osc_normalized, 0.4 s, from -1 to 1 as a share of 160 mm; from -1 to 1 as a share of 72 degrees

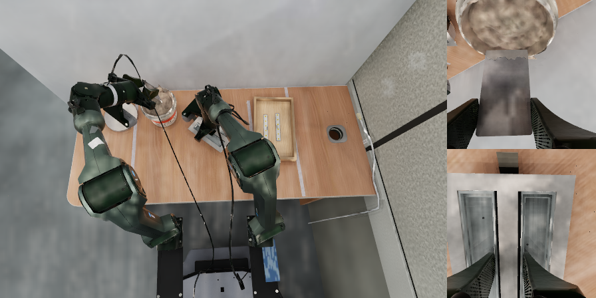R 345 2 40, 0 -1 -100, 78 -63 0, 25. L 421 197 201, 58 -46 -67, 62 78 0, 49. Camera -12 -22 850, 33 -1 -94, -3 -100 1

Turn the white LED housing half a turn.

[-0.017, 0.008, -0.006, 0.003, 0.014, 0.396, 1.00, 0.000, 0.000, 0.000, 0.000, 0.000, 0.000, 0.83]
